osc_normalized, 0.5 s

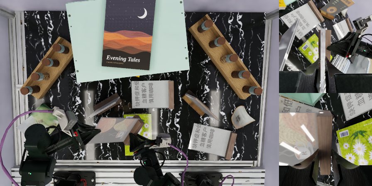R 261 18 154, 78 31 -55, -18 -72 -67, 23. L 309 148 257, 35 -86 -37, -54 -51 67, 7. Camera 516 4 1006, -10 -1 -100, 1 -100 1

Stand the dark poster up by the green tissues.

[-0.061, -0.071, -0.009, -0.076, 0.029, -0.028, -0.20, -0.065, 0.084, -0.109, 0.190, 0.001, -0.028, 1.00]
